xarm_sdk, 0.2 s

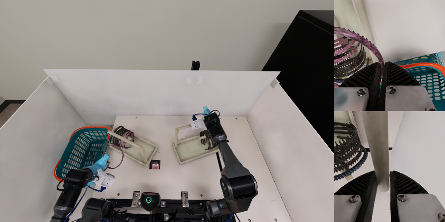R 429 -295 241, 57 -25 -78, 82 28 50, 17. L 176 287 162, 45 2 -89, -76 54 -37, 4. Camera -61 -38 923, 64 0 -77, 1 -100 1
right.set_servo_cartesian([429.0, -295.2, 240.6, 147.3, 21.3, 95.9])
right.set_gripper_position(157)
left.set_servo_cartesian([176.3, 287.0, 162.1, -157.5, 14.9, -119.3])
left.set_gripper_position(33)

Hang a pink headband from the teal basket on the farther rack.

right.set_servo_cartesian([428.7, -295.1, 240.6, 147.3, 21.3, 95.9])
right.set_gripper_position(0)
left.set_servo_cartesian([188.3, 279.9, 199.5, -149.5, 11.9, -112.5])
left.set_gripper_position(0)
